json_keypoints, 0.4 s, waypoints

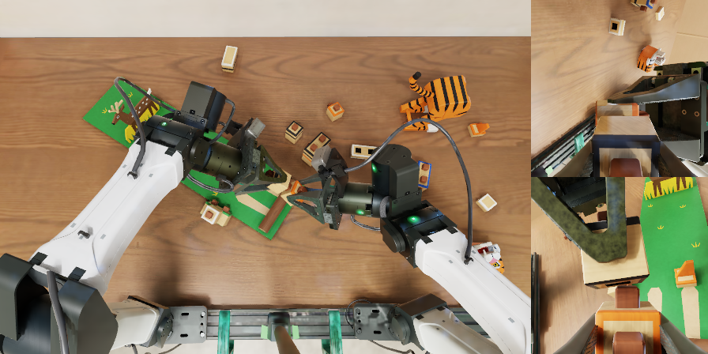R 240 -28 183, 22 90 -38, 85 -37 -37, 31. L 255 10 210, -13 -83 -55, 9 -56 82, 31. Camera 65 33 784, 33 -1 -95, -1 -100 0
{"right": {"points": [213.1, -135.7, 229.4, 218.2, -18.7, 192.8, 261.7, -37.5, 174.1]}, "left": {"points": [271.1, 109.4, 276.0, 257.7, -4.0, 231.1, 252.9, 24.6, 189.2]}}

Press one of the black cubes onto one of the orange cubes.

{"right": {"points": [215.1, -135.7, 233.7, 234.5, -24.5, 191.6, 251.7, -32.0, 184.6]}, "left": {"points": [270.9, 104.8, 278.5, 254.2, 3.0, 216.5, 252.7, 14.9, 200.5]}}
